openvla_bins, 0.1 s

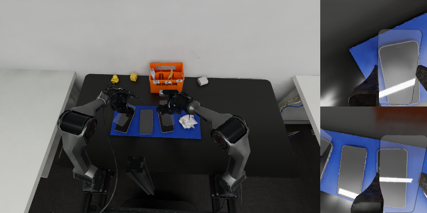R 38 28 960, -21 25 95, 97 -6 23, 68. L -198 35 997, 5 42 91, 89 40 -23, 68. Camera 921, 0 -49 -87

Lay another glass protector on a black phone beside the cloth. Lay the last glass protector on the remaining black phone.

127 131 130 125 133 125 162 128 132 127 129 126 123 162
